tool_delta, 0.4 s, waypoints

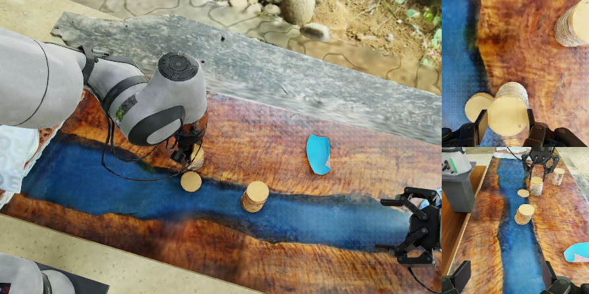R 316 787 192, -75 63 22, 27 -1 96, 89. L -71 901 403, 0 100 0, 44 0 90, 51. Camera 978, 0 91 42, 100 0 0

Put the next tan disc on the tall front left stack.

R501501498503498499501 L500500499500500500489
